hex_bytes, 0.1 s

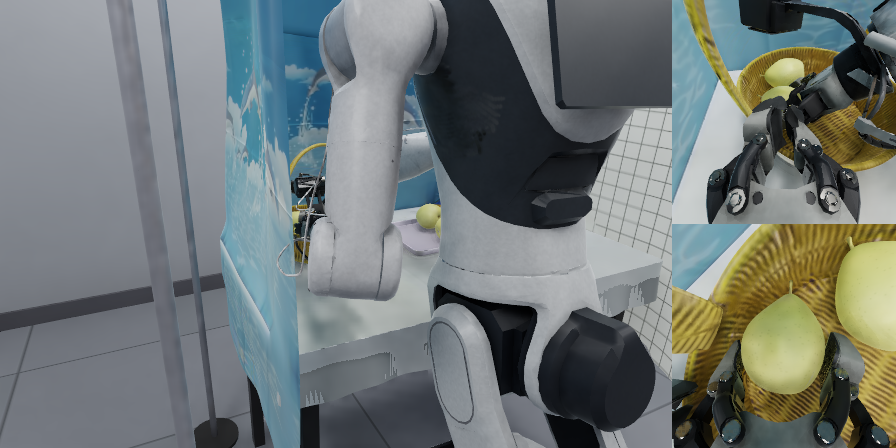R -93 467 1125, -68 73 -4, 18 22 96, 83. L -70 399 1064, -31 15 94, 95 1 31, 0. Camera 507, 0 35 94, 100 0 0

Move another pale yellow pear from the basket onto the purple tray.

7BD82E7857E17FA794A77800800800800800800FFF
